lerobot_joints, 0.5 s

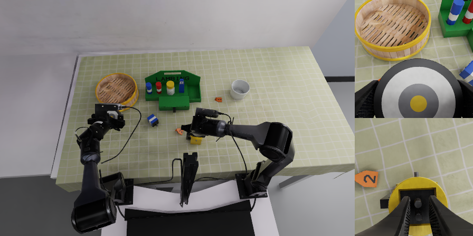R joints 59 95 -60 -24 56 86, 222 -65 100, 34 -8 -94, -21 -98 0, 19. L joints 13 51 -32 -32 31 42, 268 304 186, 74 -8 -67, -12 -99 0, 76. Camera -196 48 991, 48 -2 -88, -5 -100 0
{"right_j1.pos": 59.2, "right_j2.pos": 95.4, "right_j3.pos": -59.7, "right_j4.pos": -24.5, "right_j5.pos": 56.3, "right_j6.pos": 86.1, "right_grip.pos": 19, "left_j1.pos": 13.1, "left_j2.pos": 51.4, "left_j3.pos": -31.5, "left_j4.pos": -32.2, "left_j5.pos": 31.4, "left_j6.pos": 42.3, "left_grip.pos": 77}

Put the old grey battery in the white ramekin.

{"right_j1.pos": 59.2, "right_j2.pos": 95.4, "right_j3.pos": -59.6, "right_j4.pos": -24.6, "right_j5.pos": 56.1, "right_j6.pos": 86.1, "right_grip.pos": 0, "left_j1.pos": 13.1, "left_j2.pos": 51.4, "left_j3.pos": -31.5, "left_j4.pos": -32.2, "left_j5.pos": 31.4, "left_j6.pos": 42.3, "left_grip.pos": 35}
